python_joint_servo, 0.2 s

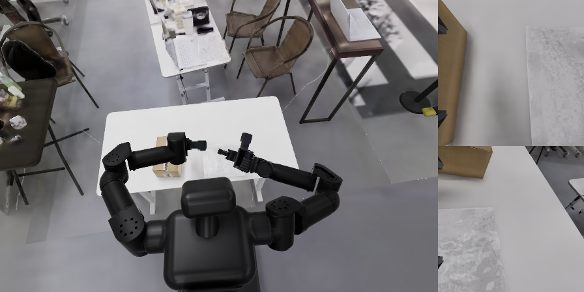R joints -46 -59 75 -124 -119 -3 -44, 440 -91 179, 57 42 -70, -5 -83 -55, 88. L joints -79 33 -100 -104 13 70 -44, 486 138 125, 23 5 -97, -97 3 -23, 79. Camera -102 -39 1286, 47 -1 -88, -7 -100 -2
right.servo_j([-0.808, -1.033, 1.303, -2.170, -2.071, -0.050, -0.760])
right.gripper.move(0.088)
left.servo_j([-1.377, 0.580, -1.741, -1.823, 0.234, 1.224, -0.761])
left.gripper.move(0.079)

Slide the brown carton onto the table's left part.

right.servo_j([-0.790, -1.105, 1.307, -2.221, -2.029, -0.062, -0.755])
right.gripper.move(0.100)
left.servo_j([-1.362, 0.550, -1.780, -1.753, 0.217, 1.167, -0.759])
left.gripper.move(0.080)
